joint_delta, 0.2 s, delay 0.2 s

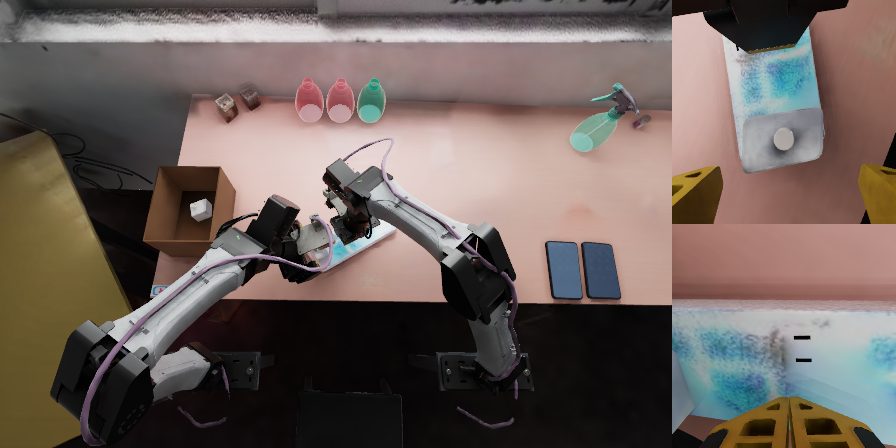R joints 41 130 105 -65 -10 10, 311 0 49, -11 14 -98, 51 -84 -18, 0. L joints -32 84 52 -33 17 30, 255 92 106, 19 -47 -86, -91 -41 2, 71. Camera 51 36 852, 34 -1 -94, 0 -100 1

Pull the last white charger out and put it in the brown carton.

L493506516504501496501
